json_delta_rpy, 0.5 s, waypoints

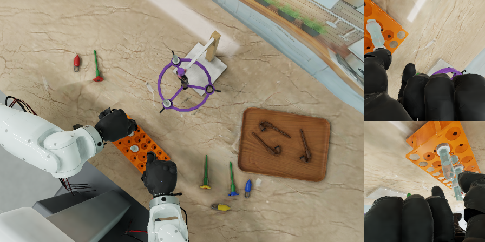R 288 -61 122, -14 49 -86, -96 -27 0, 30, tips -30 -114 188, -12 -157 200, -24 -119 109, -11 -114 98, 0 -120 88. L 328 85 142, 1 18 -98, 98 -20 -3, 25, tips -41 135 200, -32 162 194, -32 128 106, -16 126 95, -5 130 83. Camera 352 -123 1292, 9 6 -99, 61 -79 0

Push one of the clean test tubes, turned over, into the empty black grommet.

{"right": {"position": {"x": -1.2, "y": 12.1, "z": -30.3}, "rotation": {"roll": -0.1, "pitch": -0.1, "yaw": -0.2}, "grip": 0.34, "index": {"index_x": 0.1, "index_y": 0.3, "index_z": -0.2}}, "left": {"rotation": {"roll": 0.1, "pitch": 0.0, "yaw": 0.1}, "grip": 0.30, "index": {"index_x": 0.0, "index_y": -0.1, "index_z": 0.0}}}
